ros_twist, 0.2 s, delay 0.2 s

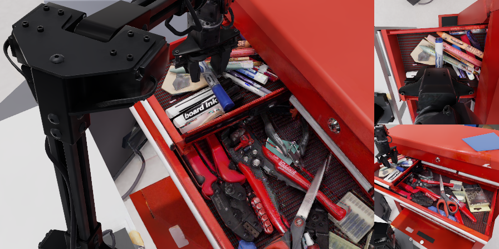R 252 201 94, -2 -2 -100, 100 -4 -2, 33. Camera 21 -174 601, 26 49 -83, 88 -47 0

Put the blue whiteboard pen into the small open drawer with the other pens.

twist: {linear: {x: -0.002, y: 0.000, z: 0.040}, angular: {x: -0.01, y: 0.01, z: 0.00}}
gripper: {position: 0.034}
